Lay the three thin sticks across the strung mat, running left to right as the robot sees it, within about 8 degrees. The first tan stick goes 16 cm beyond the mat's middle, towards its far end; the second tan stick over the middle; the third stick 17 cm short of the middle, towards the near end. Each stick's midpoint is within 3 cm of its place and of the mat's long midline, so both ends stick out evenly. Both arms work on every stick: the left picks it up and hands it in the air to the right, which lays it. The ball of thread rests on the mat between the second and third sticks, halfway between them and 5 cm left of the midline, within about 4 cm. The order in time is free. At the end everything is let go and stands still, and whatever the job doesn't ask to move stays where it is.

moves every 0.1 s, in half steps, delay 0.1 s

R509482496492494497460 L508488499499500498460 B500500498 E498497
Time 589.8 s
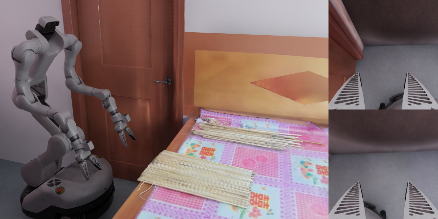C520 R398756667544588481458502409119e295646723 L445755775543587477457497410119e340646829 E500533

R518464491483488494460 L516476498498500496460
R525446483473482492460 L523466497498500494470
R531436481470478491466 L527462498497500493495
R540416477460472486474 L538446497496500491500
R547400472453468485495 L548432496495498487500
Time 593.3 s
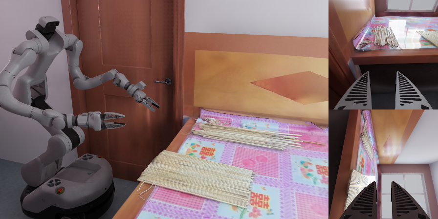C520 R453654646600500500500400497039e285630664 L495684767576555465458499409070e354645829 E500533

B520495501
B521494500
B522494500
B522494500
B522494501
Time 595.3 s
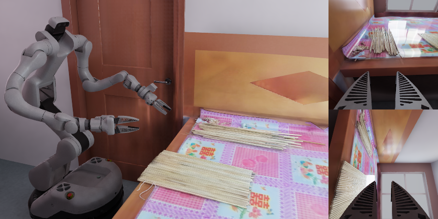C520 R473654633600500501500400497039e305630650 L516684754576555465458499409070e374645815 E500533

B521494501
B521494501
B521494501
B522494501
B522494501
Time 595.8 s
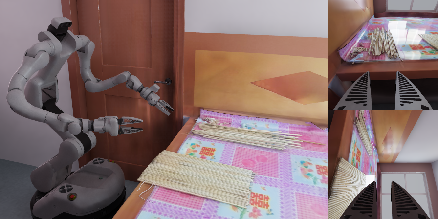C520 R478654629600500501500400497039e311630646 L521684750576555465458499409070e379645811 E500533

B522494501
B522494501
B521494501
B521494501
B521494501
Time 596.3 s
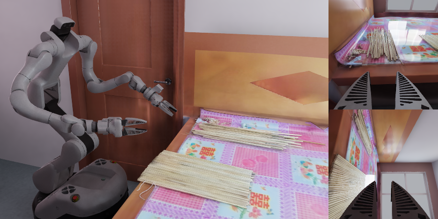C520 R483654626600500501500400497039e316630643 L526684747576555465458499409070e384645808 E500533

B521494501
B521494501
B521494501
B521494501
B522494501
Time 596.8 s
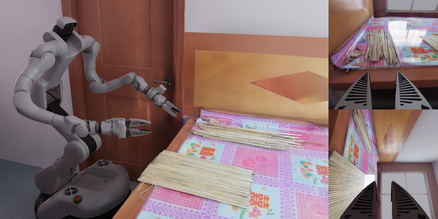C520 R489654622600500501500400497039e322630639 L531684743576555465459499409070e390645804 E500533

B522494501
B522494501
B522494501
B521494501
B521494501
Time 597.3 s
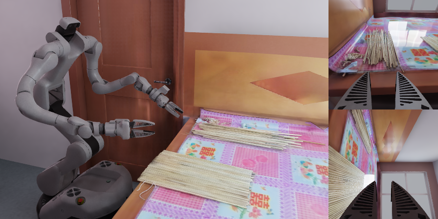C520 R494654619600500501500400497039e327630635 L536684740576555465459499409070e394645801 E500533

B521494501
B521494501
B521494501
B521493501
B522493501
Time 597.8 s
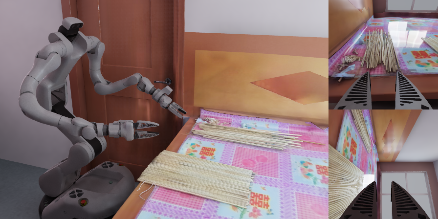C520 R499654616600500501500400497039e332630632 L541684737576555465459499409070e399645797 E500533

B522493501
B522494501
B522494501
B521494501
B521494501
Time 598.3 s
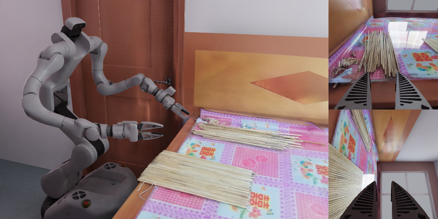C520 R505654612600500501500400497039e337630628 L546684733576555465459499409070e405645793 E500533

B521494501
B521494501
B521494501
B521494501
B521494501
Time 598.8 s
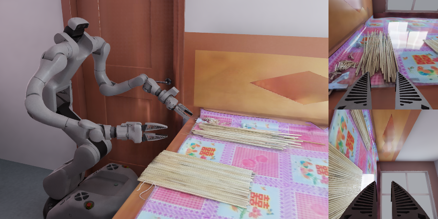C520 R510654609600500502500400497039e342630625 L551684730576555465459499409070e410645790 E500533

B522494501
B522494501
B522494501
B522494501
B521494501
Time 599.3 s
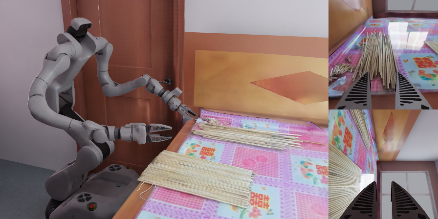C520 R515654605600500502500400497039e348630621 L557684727576555466459499409070e415645786 E500533

B521494501
B521494501
B521494501
B521494501
B521494501
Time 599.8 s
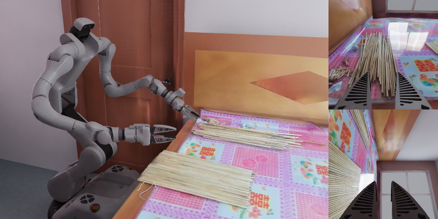C520 R521654602600500502500400497039e353630617 L562684724576555466459499409070e420645783 E500533

B521494501
B521494501
B522494501
B522494501
B522493501
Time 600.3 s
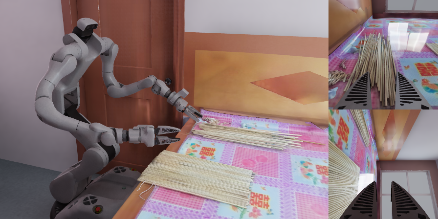C520 R526654599600500502500400497039e358630614 L567684720576555466460499409070e425645779 E500533

B522493501
B521493501
B521494501
B521494501
B521494501
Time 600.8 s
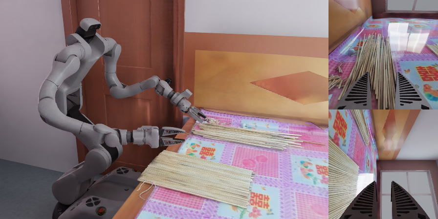C520 R531654595600500502500400497039e364630610 L572684717576555466460499408070e430645776 E500533

B521494501
B522494501
B522494501
B522494501
B522494501
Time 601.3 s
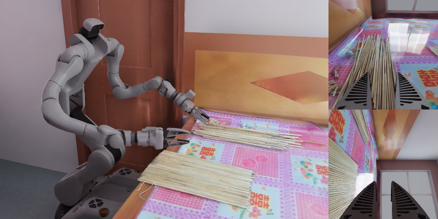C520 R537654592600500502500400497039e369630606 L577684714576555466460499408070e435645772 E500533

B521494501
B521494501
B521494501
B521494501
B521494501
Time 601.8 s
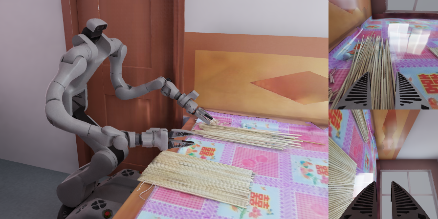C520 R542654589600500502500400497039e374630603 L583684710576555466460499408070e440645769 E500533

B521494501
B521494501
B521494502
B522494501
B522494501
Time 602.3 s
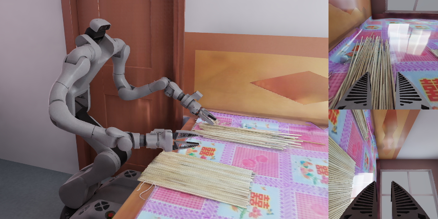C520 R547654585600500503500400497039e380630599 L588684707577555466460499408070e445645765 E500533

B522494501
B522494501
B521494501
B521494501
B521493501
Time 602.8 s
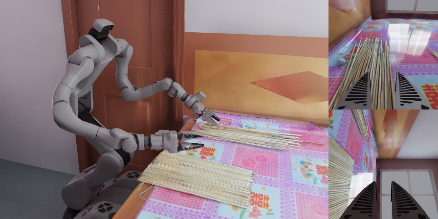C520 R553654582600500503500400497039e385630596 L593684704577555466460499408070e450645762 E500533

B521493501
B521493501
B521494501
B521494501
B521494501
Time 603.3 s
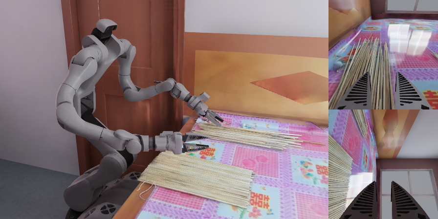C520 R558654579600500503500400497039e390630592 L598684701577555466460499408070e455645758 E500533

B522494501
B517495501
B512496501
B507497501
hold
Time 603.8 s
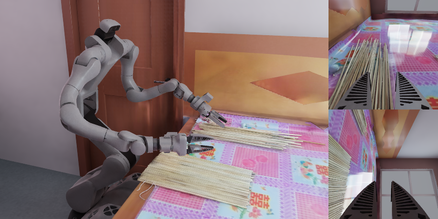C520 R563654576600500503500400497039e395630589 L603684698577555467461499408070e460645756 E500533

hold
hold
hold
L502510495501500504460
L505522492502502506460
L512548481507504512471
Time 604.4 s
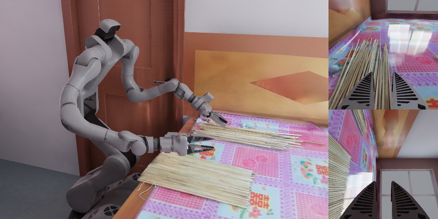C520 R563654576600500503500400497039e395630589 L603685698576555467461499408038e461645755 E500533

L515568473508504516500
L516566479508502514500
L513564489506502511500
L507550497
L504536500
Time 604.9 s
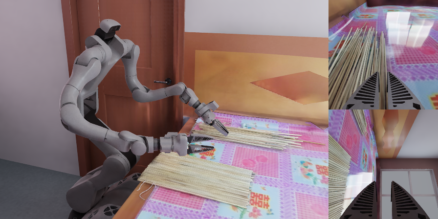C520 R563654576600500503500400497039e395630589 L606700693569565467458499409021e470644752 E500533

L500522500
L498518501
L498512501
L498508501
L498506501
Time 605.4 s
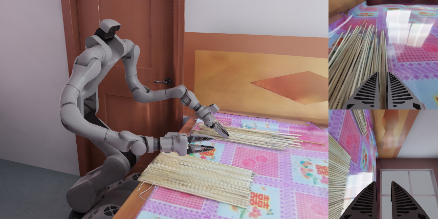C520 R563654576600500503500400497039e395630589 L606703693569565467458499409021e470644752 E500533

L498506501
L498504501
hold
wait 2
L498502501500500500479
L498502501500500500479
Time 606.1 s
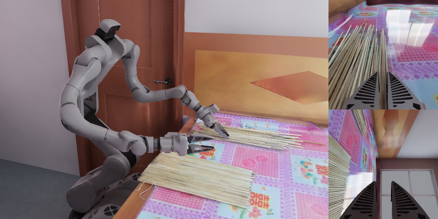C520 R563654576600500503500400497039e395630589 L606704693569565468458499409013e470644752 E500533

L500500500500500500495
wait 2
R503504501500502504500 L500484500
R504506505502504510500 L500470500
R506508504504506516500 L500442489501504497496
R507512506505508519500 L499422481501510497496
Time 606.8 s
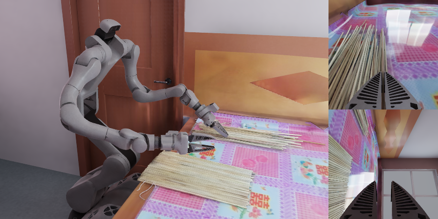C520 R564654577600505502505400496039e395630589 L605700693568565468458499409005e471643753 E500533

R511516511506512528500 L494430449508528493496
R515520516509514535500 L489448421514542491496
R518514519510514537500 L486458407517552487496
R522508519510516537500 L488454404516556485496
R524506519510516537500 L489456404514558482496
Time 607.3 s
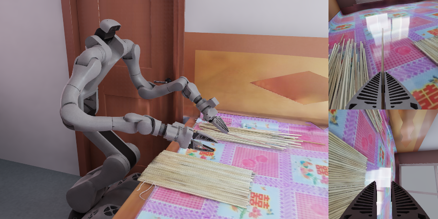C520 R567662582594535494534407488039e400630588 L602687673559565452430510429005e483637760 E500533

R528500517508516538500 L493458402514558480496
R531494514507516536500 L492462400511558479496
R533488513508516531500 L497462401509558478496
R531484508507512523500 L499464400505558474496
R526486505505510519500 L498466398503556475496
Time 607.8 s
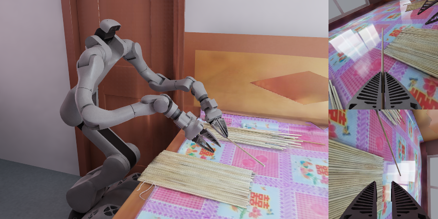C520 R571668587575565487562425476039e422632589 L596681643537563432407528476005e501623763 E500533

R518492502503508514500 L495470395502558476496
R516490503502506510500 L495470391499558475496
R516504498502504506500e531484492 L495472395495554476496
R523510493e521486492 L492472398494550479496
R530526484 L495474425494536485496
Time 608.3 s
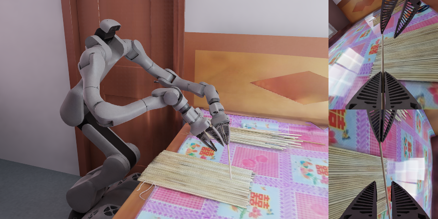C520 R575669589567573486568433472039e436629590 L591679617511560420414546523005e516611748 E500533

R538540488 L499472447494524489496
R533538498 L503484473496510495496
R526526501 L501486487
R513514501 L502492495
R503506503 L503494497
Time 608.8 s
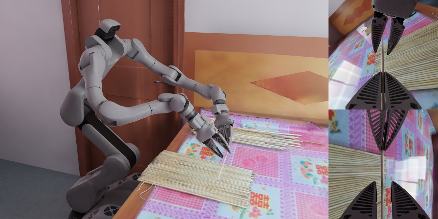C520 R582676586567573485568432471039e440629592 L590676608502557418421551534005e522604735 E500533

R500502504 L504496499
R500502504 L504496499
R501502504 L502496499
hold
hold
hold
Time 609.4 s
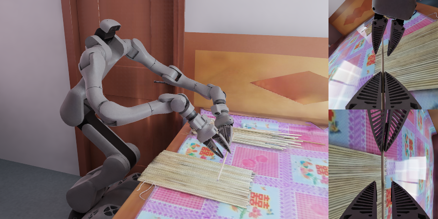C520 R582677586566573485568433471039e440629592 L590676607502557418421551534005e522603735 E500533

hold
R500500500500500500461
R500500500500500500461
R500500500500500500481
R500500500500500500495
R500500500500500500495
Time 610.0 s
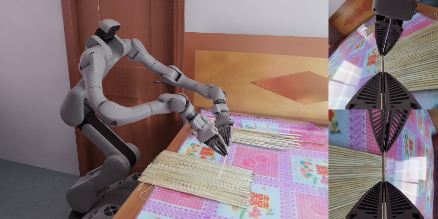C520 R582677586566573485568433471006e440629592 L590675607502557418421552534005e522603735 E500533

R500500500500500500495
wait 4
L500500500500500500540
L500500500500500500540
L496486506500500500540
L492472512500500500522
L487452528500496500512
L484436542499492503500
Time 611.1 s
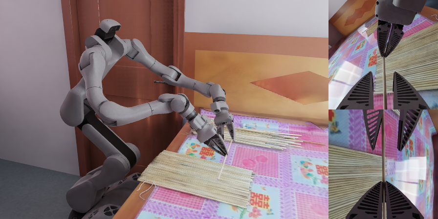C520 R582677586566573486568433471006e441629592 L590670609503557418421552533057e521605740 E500533

R500504496 L500462556496476508500
R499506492501500502495 L515496563495462510500
R500514483502502506495 L525522572493448515500
R501516474503502507495 L529528577491442516500
R504522464504502511495 L526536580492440518500
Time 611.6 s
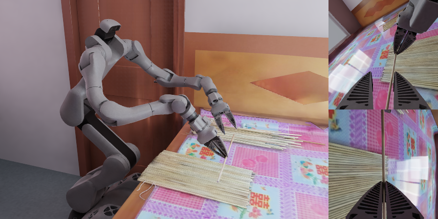C520 R582679585565575486570435470006e442628592 L596661624526552419412548503059e511615758 E500533

R505526456505504513495 L523534579490440519500
R506530447506504515495 L521534580488440519500
R505536445506504515495 L519536580489442521500
R505538445506504515495 L515542591487442522500
R504538454506502515495e544468498 L512544596485442523500
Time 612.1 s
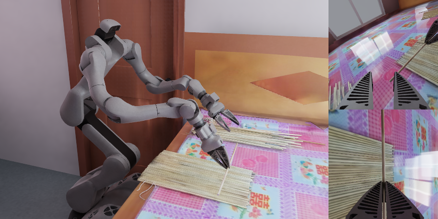C520 R582689573554583488576445465006e449624592 L606667649559551438420534451059e494630762 E500533

R506536464504502511495e537472501 L503556604483446523500
R509528467502502506495 L498560610483450523500
R504530483 L492566614485458523500
R503530497 L488566609485462523500
R501524502 L487562603486466520500
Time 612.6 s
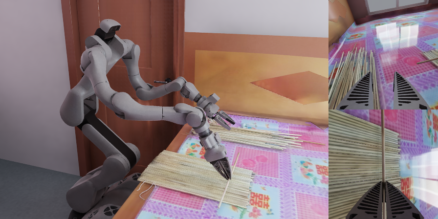C520 R583698565548587490579452463006e456619593 L609680681573557462446513417059e477641755 E500533

R499518503 L486558593486470518500
R499514503 L490542564490480512500
R499514503 L493528537493488509500
R497510503 L494514513495494504500
R496506501 L497508503
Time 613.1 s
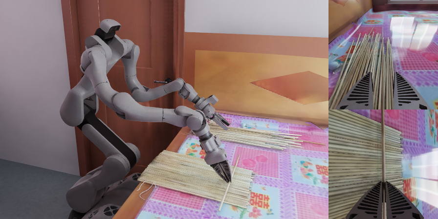C520 R583701566548587490579452463006e457620594 L607690700573562471463500407059e469644753 E500533

R496504501 L497504497
R496504501
R496504501
R496506501
R498504501
hold
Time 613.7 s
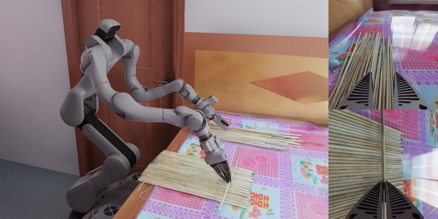C520 R583701566548587490580452463006e457620594 L606691700573562471464499407059e468644753 E500533

hold
R500502500501500502514 L504512499501500502465
R500502500501500502512 L507524497501500504465
R503496501500500500510 L509538496501502504483
R503494501 L509548496501502504505
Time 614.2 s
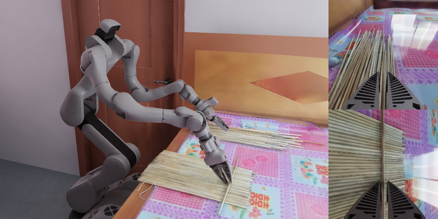C520 R583703566547588490580453463016e457620594 L607695700572564472464499407021e469644752 E500533

R499488498 L504544494
R494480496 L502532493
R492460496 L502518495
R489448498 L499514496
R488458496 L499506496
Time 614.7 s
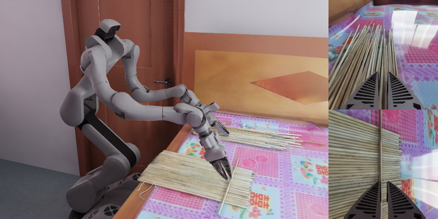C520 R582696567547588491580453463016e456619592 L608703700571565472464499407023e469644752 E500533

R490472495 L499504496
R493488494 L499500496
R496498495 L499500496
R496502495 L499500496
R496502495 L499500496
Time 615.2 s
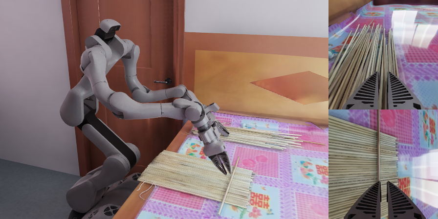C520 R581691567547588491580453463016e454619590 L608704700571565472464499407023e469644753 E500533

R498502494
R498502494
R498502494
R499502496
hold
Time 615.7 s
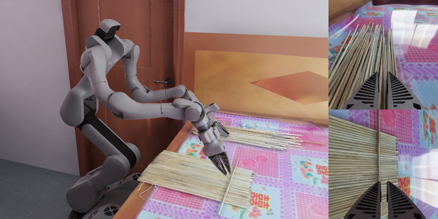C520 R581691567547588490580453463016e454619590 L608704700571565471463499407023e469644752 E500533

hold
hold
hold
R500500500500500500524 L500500500500500500477
R500500500500500500524 L500500500500500500477
R500498500500500500513 L500500500500500500494
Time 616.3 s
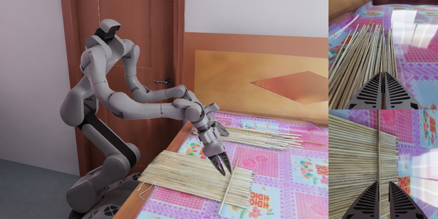C520 R581691567547588490580453463032e454619590 L608704700571565472463499407006e469644752 E500533

hold
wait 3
R500496504 L500484500
R498492507499498496500 L500468500
R496486512 L500442489502506499496
R492484514500498494500 L500422477503510497496
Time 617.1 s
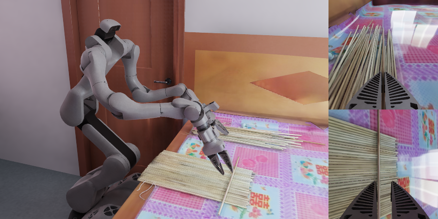C520 R580690568548587490580452463038e453619589 L607700699570565471463499407005e470643753 E500533

R489476523499498492500 L493430441508528493496
R485472529498496490500 L483450410514546491496
R484464538498496488500e452506475 L482460402517556489496
R481460541497496486500e450504474 L485456397518558487496
R479458546499494485500 L488456395517558483496
